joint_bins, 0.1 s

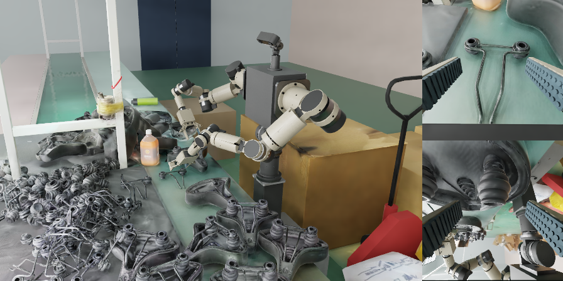R joints 146 -48 42 92 102 -88 -62, 315 -326 132, -16 65 -75, -97 -24 0, 76. L joints -130 -108 152 -55 -45 46 27, 488 -65 81, 16 -71 -69, -98 -19 -3, 76. Camera 948 1674 884, -32 -88 -34, -94 34 0

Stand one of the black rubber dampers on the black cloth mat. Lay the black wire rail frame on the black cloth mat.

127 128 128 128 127 128 127 255 128 127 127 130 127 127 130 255
